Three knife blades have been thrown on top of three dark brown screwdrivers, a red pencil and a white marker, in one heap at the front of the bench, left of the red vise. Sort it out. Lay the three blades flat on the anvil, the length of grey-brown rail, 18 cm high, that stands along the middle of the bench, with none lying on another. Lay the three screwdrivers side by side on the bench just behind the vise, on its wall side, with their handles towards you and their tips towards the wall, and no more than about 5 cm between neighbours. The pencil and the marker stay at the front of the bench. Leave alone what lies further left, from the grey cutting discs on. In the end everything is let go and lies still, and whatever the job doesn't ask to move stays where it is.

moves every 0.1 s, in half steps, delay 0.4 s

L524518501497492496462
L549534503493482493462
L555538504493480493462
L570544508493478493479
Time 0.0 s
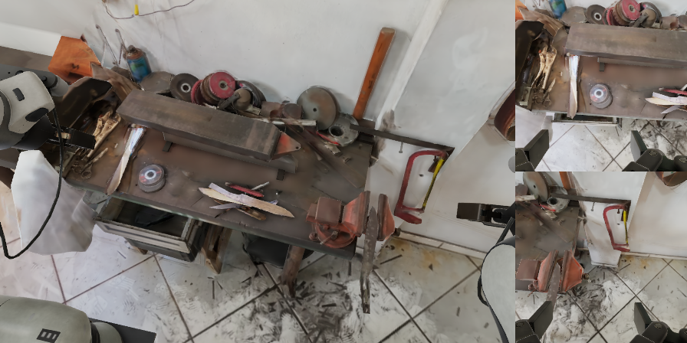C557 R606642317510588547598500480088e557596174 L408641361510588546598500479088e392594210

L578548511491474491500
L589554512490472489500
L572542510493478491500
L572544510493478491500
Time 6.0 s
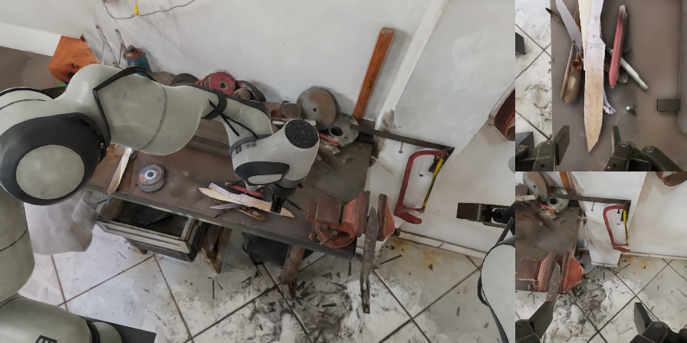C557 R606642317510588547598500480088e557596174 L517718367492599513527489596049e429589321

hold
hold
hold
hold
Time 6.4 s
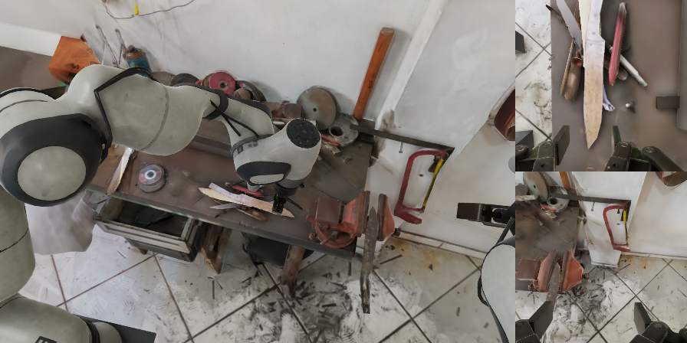C557 R606642317510588547598500480088e557596174 L517718367493599513527489596049e429589320

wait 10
L498528500
L498552502500498502500
L500558502
L504570501e534530513
L511570505e536530513
L513566506
L513558504
L515550504
L515544506e529522506
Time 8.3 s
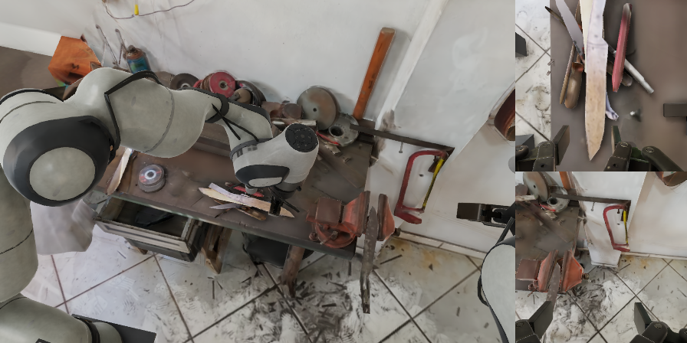C557 R606642317510588547598500480088e557596174 L515724367491599513528490596049e431591321

L515542508e531520502
L515540506
L514538502
L514536502
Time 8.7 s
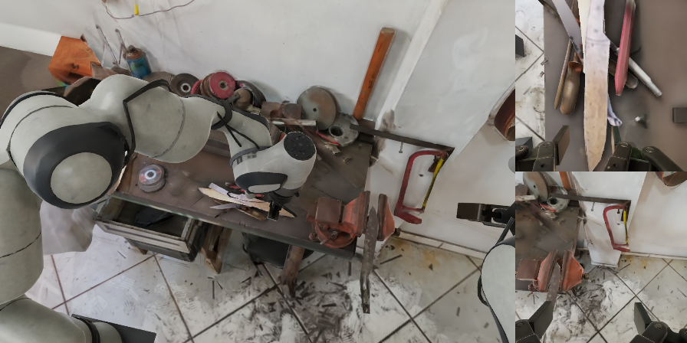C557 R606642317510588547598500480088e557596174 L515730367490599513528490596049e434593321

L514532502e523520505
L514528502e521518505
L514526502
L514522500
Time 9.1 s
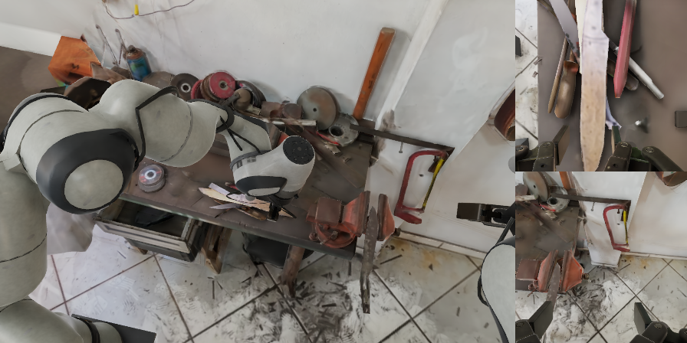C557 R606642317510588547598500480088e557596174 L515733368490599514527489596049e437594320

L514520500
L512520500
L512520500
L510516499
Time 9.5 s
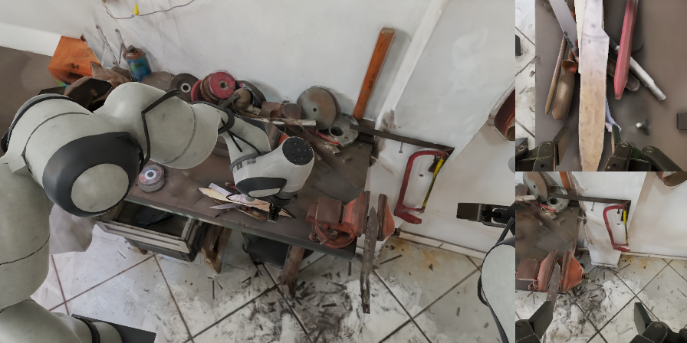C557 R606642317510588547598500480088e557596174 L515734369491599514527489596049e438594320

L506510499
L502504502
L500498502
L498496500
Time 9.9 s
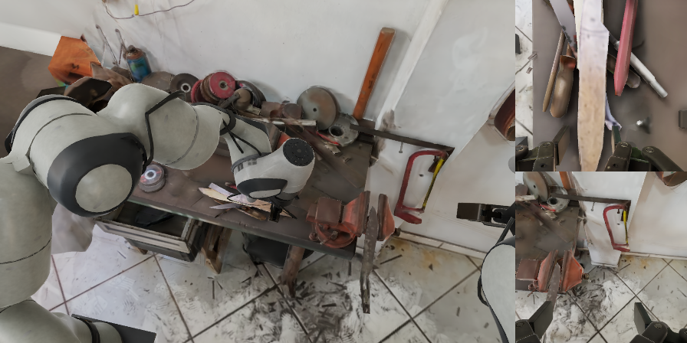C557 R606642317510588547598500480088e557596174 L516736368491599513527489596049e439595321

L498496498
L498496498
L498496498
L498496500
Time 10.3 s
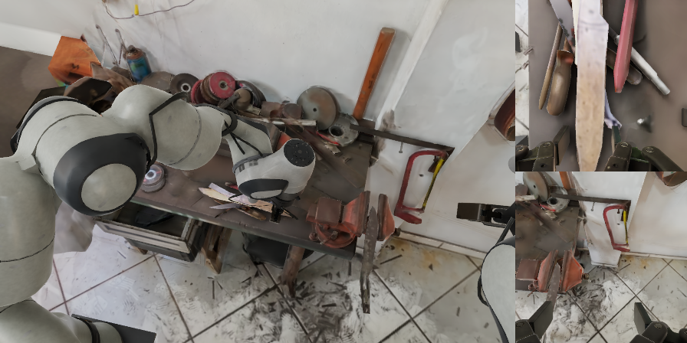C557 R606642317510588547598500480088e557596174 L517737369492599513527490596049e440596321

L498496500
L498496500
L498496500
L498496500
L498496500
L498496500
L498496500
L498496500
L496496501
L498496500500500500470
L498496500500500500470
L496498499500500500470
L496500499500498500486
L495502497498498500491
L495502497498498500491
L495502497498498500491
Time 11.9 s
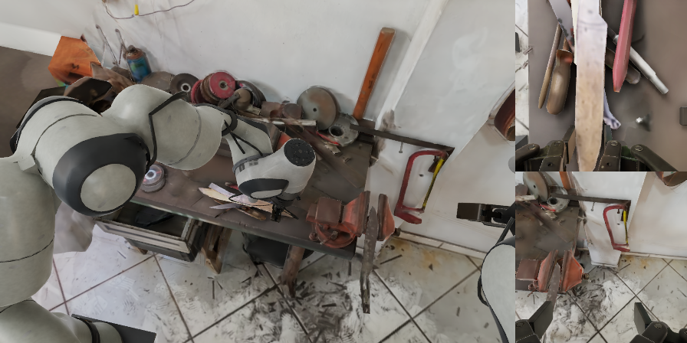C557 R606642317510588547598500480088e557596174 L517736369492599513527489596029e440596321

L495502497
L496502499
L496502499
L496502499
L496502499
L497502496
L497502496
L499502496
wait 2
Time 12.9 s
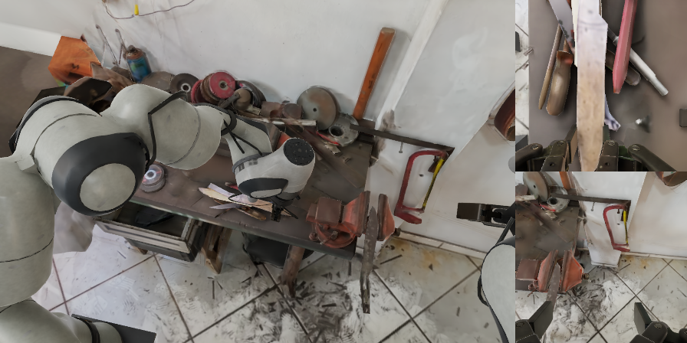C557 R606642317510588547598500480088e557596174 L516736369492599513526490596029e440596321

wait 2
L500484498
L500466498
L500422500
L501382504500504498490e472438445
L499344508e462422429
L497322508502506498490
L495314507502504498490
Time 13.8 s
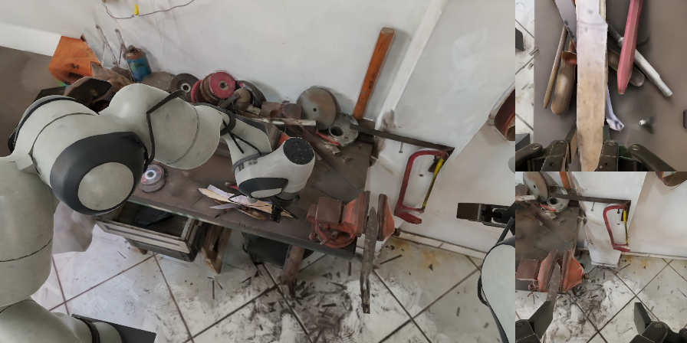C557 R606642317510588547598500480088e557596174 L516735367492599511525492597029e438594320

L495318505500504498490
L493324511499504496490
L494330517499504496490
L490354556497504494490
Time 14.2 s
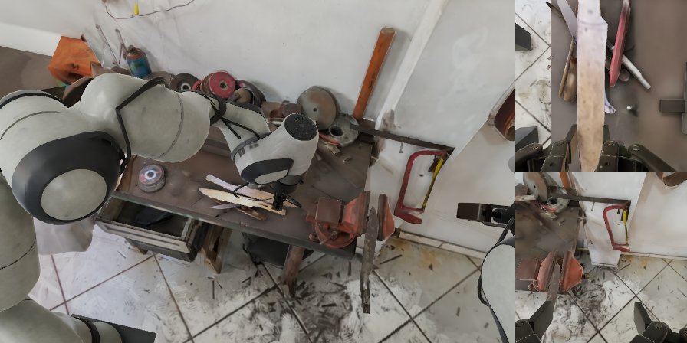C557 R606642317510588547598500480088e557596174 L517713368493599508526494596029e433586313

L485376593497504494490
L484420615497502494490
L487458623497502494490
L493486620495502495490
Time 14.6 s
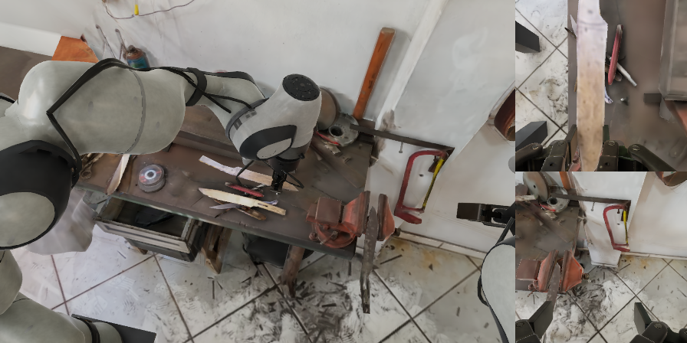C557 R606642317510588547598500480088e557596174 L515690368494600506527496596029e427578304

L505500592495502495490
L509506594495502495490
L508504600495502495490
L502500611497502494490
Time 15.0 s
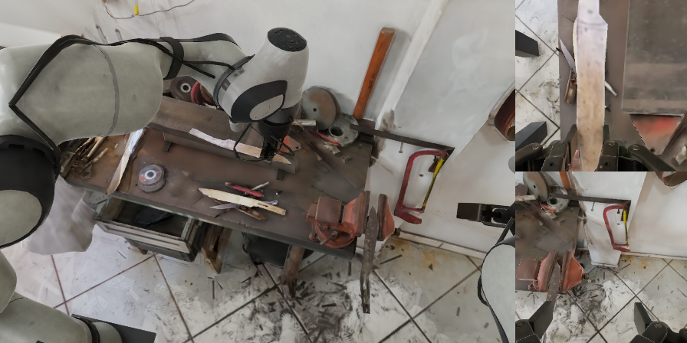C557 R606642317510588547598500480088e557596174 L509680380495600505527496596029e424577304

L504496598e520544556
L500504603499502494490
L500512601
L502514599497502496490
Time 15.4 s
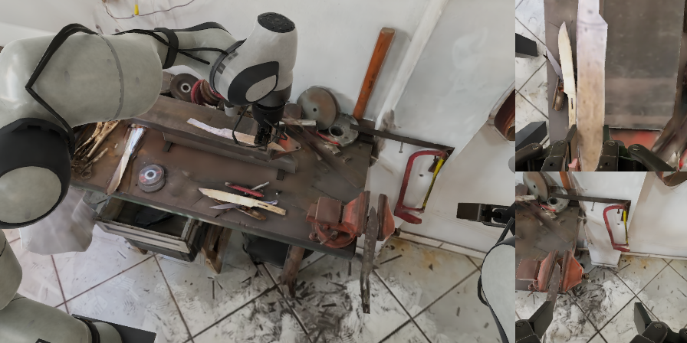C557 R606642317510588547598500480088e557596174 L506681392497600502528499596029e425581312

L505516592
L511524575
L515528561
L513530547
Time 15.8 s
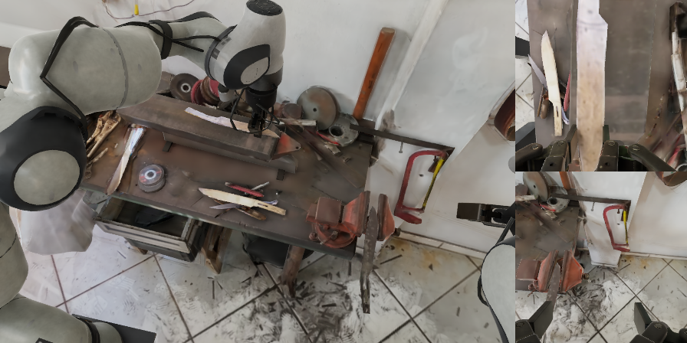C557 R606642317510588547598500480088e557596174 L503682403498600501528500596029e425586318

L512526541
L510520541
L510516541506502499490
L512516543506502499490
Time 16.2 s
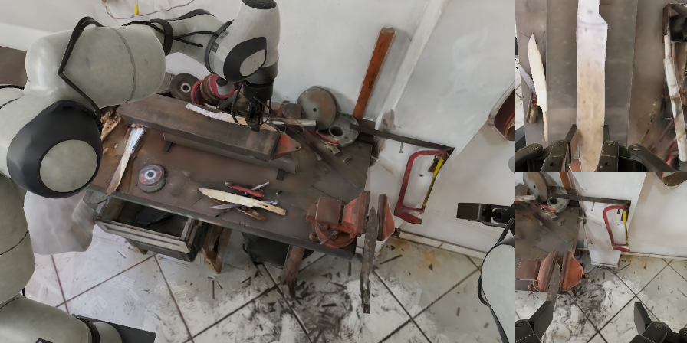C557 R606642317510588547598500480088e557596174 L503687409499600498528502596029e426590323

L512518543508502499490
L512518545508502499490
L512512543508502499490
L512508541508502499490
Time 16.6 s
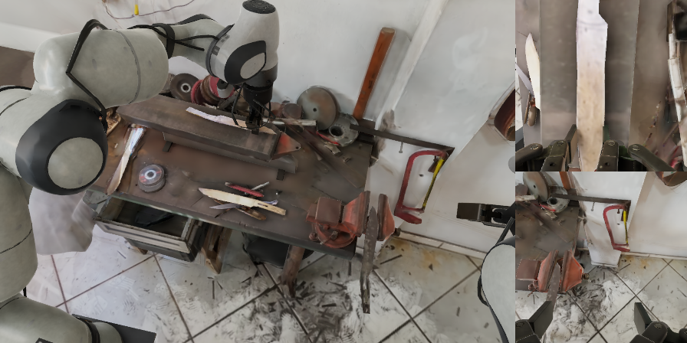C557 R606642317510588547598500480088e557596174 L502689409499600497528504596029e427592324

L512502539508502499490
L512500539508502499490
L512500539508502501490
L512500539508502501490
